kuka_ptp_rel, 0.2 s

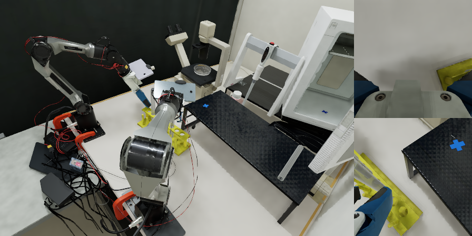R joints 38 67 -47 0 33 130, 257 -49 140, 42 49 -76, 76 -65 0, 41. L joints -15 68 -42 3 41 132, 287 209 70, 50 -18 -85, -21 -97 8, 142. Camera -196 -567 761, 51 54 -67, 77 -63 7

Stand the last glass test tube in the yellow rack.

R: PTP_REL {A1 0.16, A2 -0.05, A3 -0.13, A4 -0.62, A5 0.21, A6 0.61}
R: GRIP(41.9)
